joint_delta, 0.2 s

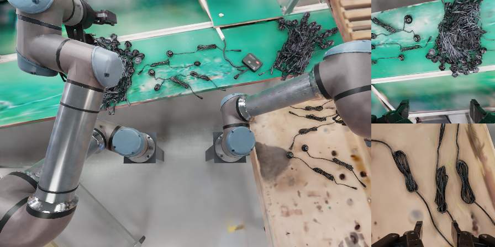R joints 2 -57 100 -133 -90 16, 160 -843 -8, 1 -1 -100, 97 -22 1, 45. L joints 71 -127 111 -104 -81 -16, 373 287 443, 53 -1 -85, -1 100 -2, 88. Camera -108 0 986, 23 -1 -97, -1 -100 0

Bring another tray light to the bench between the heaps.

R514508486506500507501
